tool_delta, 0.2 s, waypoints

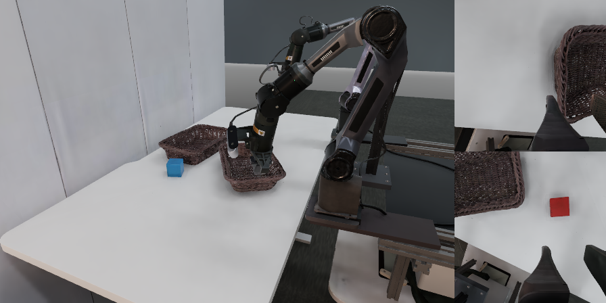R 218 279 1179, -22 97 -14, 2 15 99, 43. L 77 373 761, -9 92 38, -6 -39 92, 43. Camera 505, -1 40 92, 100 1 0

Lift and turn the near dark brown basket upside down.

R521491519504492498499 L504505512499498495499
